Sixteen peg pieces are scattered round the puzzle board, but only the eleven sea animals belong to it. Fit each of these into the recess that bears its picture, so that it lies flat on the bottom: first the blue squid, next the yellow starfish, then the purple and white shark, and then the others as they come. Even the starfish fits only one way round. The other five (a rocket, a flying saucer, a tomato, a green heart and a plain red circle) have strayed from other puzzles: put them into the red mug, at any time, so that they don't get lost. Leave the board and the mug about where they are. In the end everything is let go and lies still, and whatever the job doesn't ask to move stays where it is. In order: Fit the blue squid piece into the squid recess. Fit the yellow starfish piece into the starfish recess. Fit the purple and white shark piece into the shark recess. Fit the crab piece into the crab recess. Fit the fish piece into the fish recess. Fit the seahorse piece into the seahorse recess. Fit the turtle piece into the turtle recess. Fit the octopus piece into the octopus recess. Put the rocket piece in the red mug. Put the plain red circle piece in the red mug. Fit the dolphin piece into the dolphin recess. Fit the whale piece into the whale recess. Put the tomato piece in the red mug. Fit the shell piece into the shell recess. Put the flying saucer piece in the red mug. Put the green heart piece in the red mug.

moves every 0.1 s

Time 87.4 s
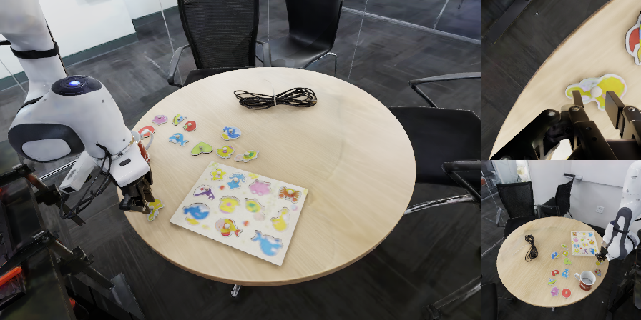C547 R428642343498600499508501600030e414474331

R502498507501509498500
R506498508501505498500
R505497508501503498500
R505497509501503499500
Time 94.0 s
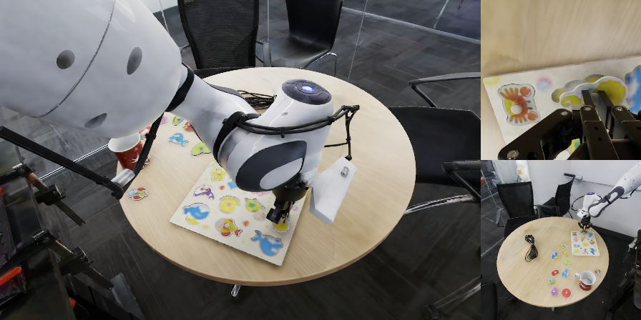C547 R513642330495600504445500416012e437501285

R507505513500493501490
R504499512499496501490
R502496512499497501490
R500495511499497502490
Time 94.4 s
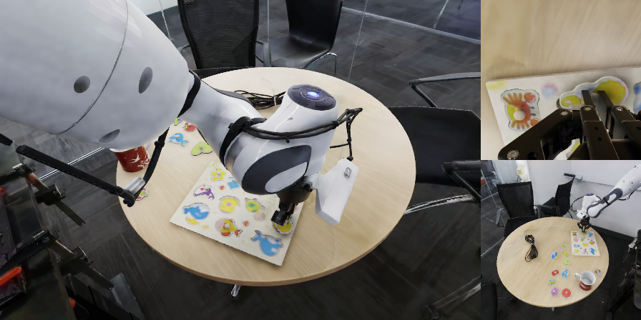C547 R515644331494600504449501414012e437505285

R499496510499498501490
R499498507
R499500503
hold
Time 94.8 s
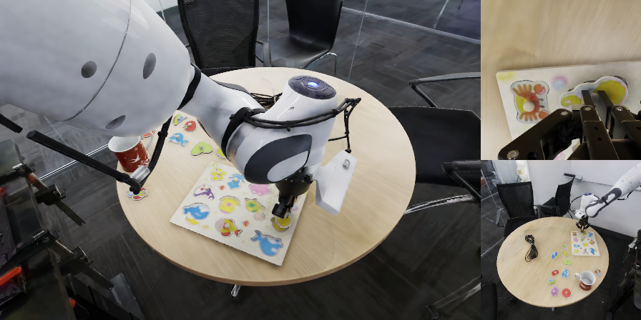C547 R515643334494600504451500413012e437505287

R499501497
R500501497
R500501498
hold
hold
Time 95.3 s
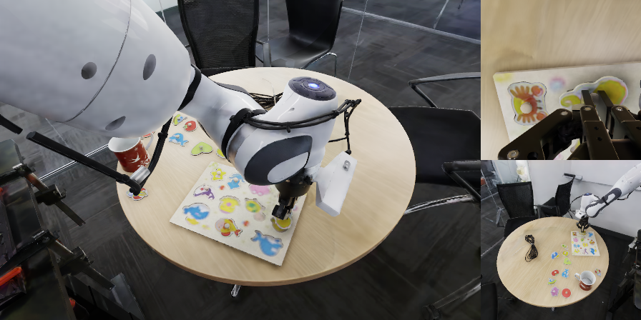C547 R515643333493600503451500413012e437505287

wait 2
R495499500500502500490
R490500500500504501490
R491502500500504501490
R491504500
R493506501
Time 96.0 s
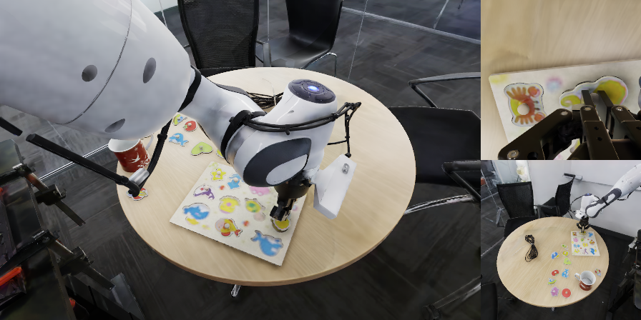C547 R514644333493600503448499414012e437505287

R494507501
R495507501
R497507502
R499506502
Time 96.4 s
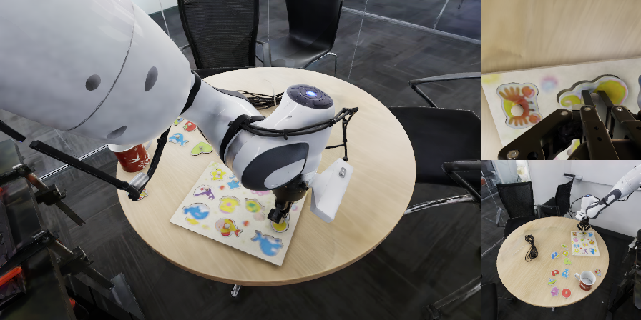C547 R512646332492600503448498414012e437506287

R500505503
R501505502
R501505502
R501505502
R502505502
R502505501
R502504501
R502504501
R502504501500500498490
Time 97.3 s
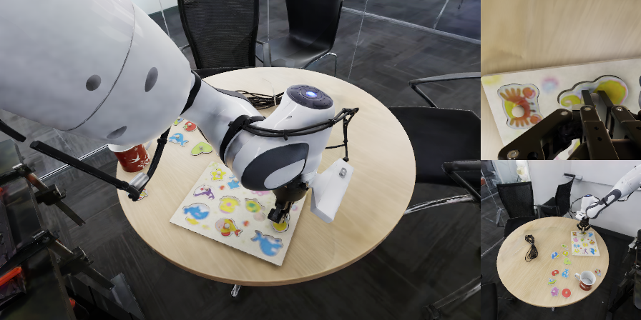C547 R513646332492600503447499415012e437506287

R501504501499500497490
R500503501498500496490
R498502501498500497490
R496501501497499497490
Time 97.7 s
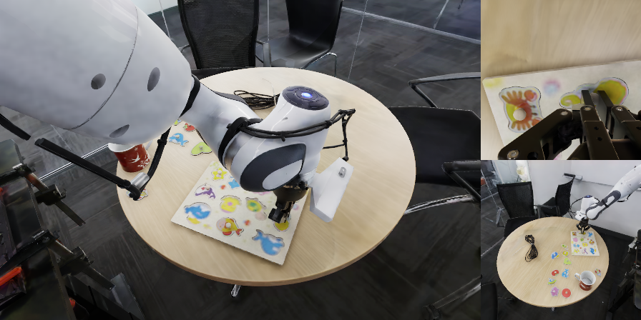C547 R514647333495600503447500415012e437507288

R494500499498499498490
R493500499
R492500498
R492500498
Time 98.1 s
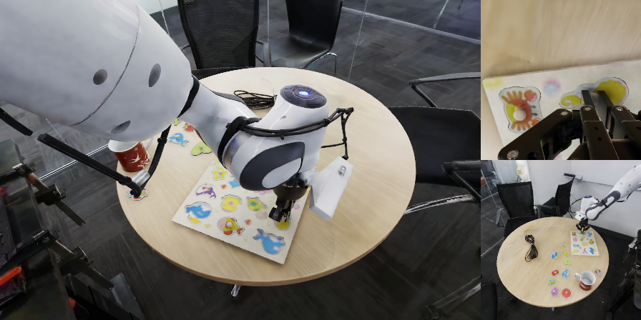C547 R514647334496600503447500415012e437507289

R492500497
R492500497
R492500497
R492500497
R492500497
R492500497
R492500497
R492500497
R492500497
R491500497498499499518
R490500497498499499518
R490496497498499499518
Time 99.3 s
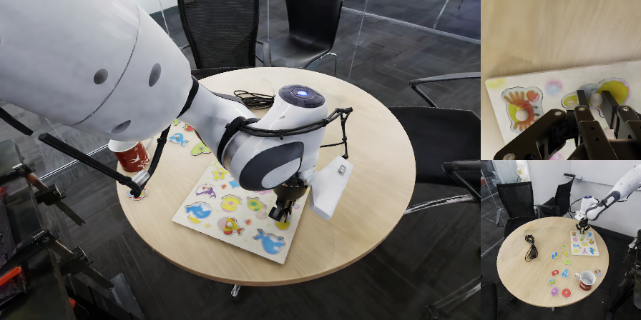C547 R515647334498600503446501416026e437507289

R488492495498499500509
R488483493
R488474493
R488467493
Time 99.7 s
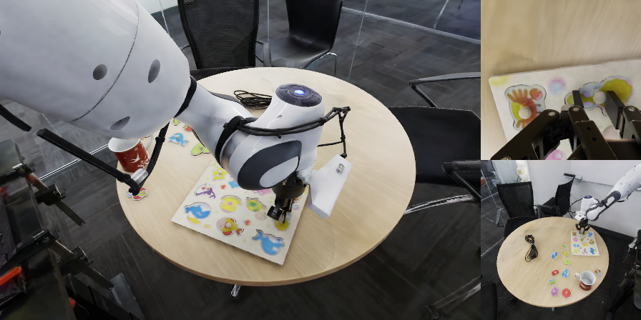C547 R514646335498600503446501416031e437505289

R490460493
R489464497498502501500
R486471500499505502500
R479478518499519502500
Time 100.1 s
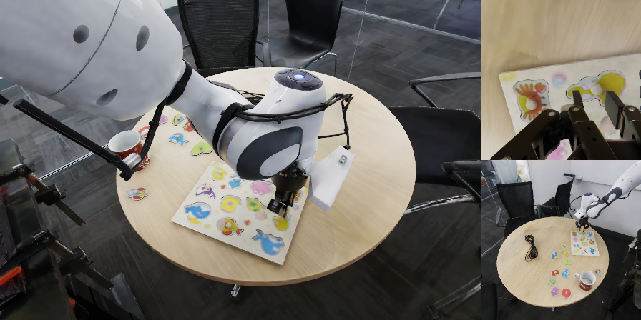C547 R515641335499600502443501418031e437500290

R473483536499533502500
R468485557499548501500
R466485569498558501500
R465486574497565501500
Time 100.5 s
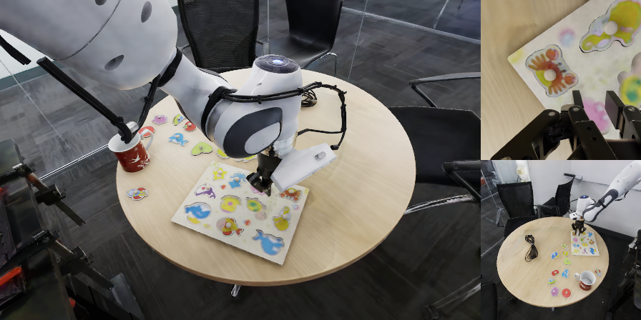C547 R507641353499600504411501454031e435499300

R466487573496568501500
R468490571496570501500
R471494569496570501500
R477497561497564500500
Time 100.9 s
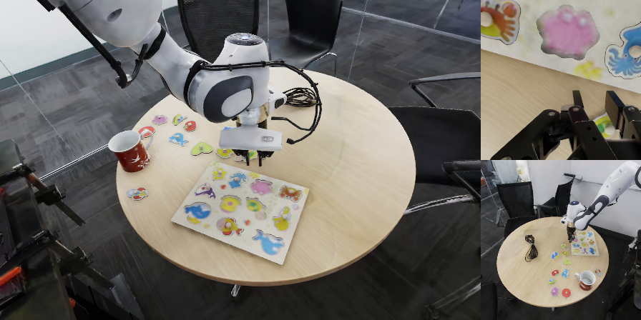C547 R496641377500600502403499523031e429498319

R482499554497557500500
R490501535498540501500
R496502518498525501500
R500502502498514502500
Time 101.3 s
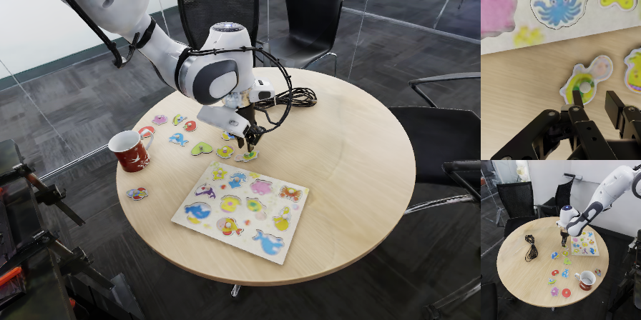C547 R492642390502600502419501559031e423500330

R502500494498508503500
R502498493498504503500
R500496494498502503500
R498496495498502503500
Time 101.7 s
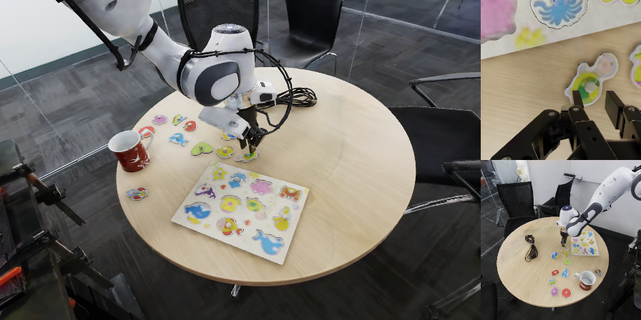C547 R493643390502600501422501562031e423502331

R497496495498501503500
R497496496499501503500
R498496497
R498497499
